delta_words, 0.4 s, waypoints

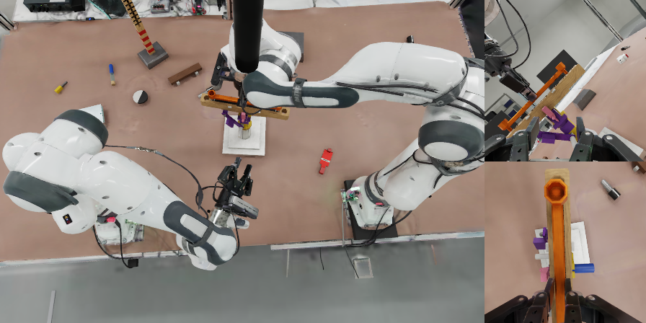R 6 836 476, 0 100 2, 19 -1 98, 14. L 2 886 260, 35 3 94, 66 70 -27, 48. Camera 1164, 0 96 29, 100 0 0

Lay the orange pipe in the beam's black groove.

R down 6 tipaway 0 close 14 L up 1 tipaway 1 close 1
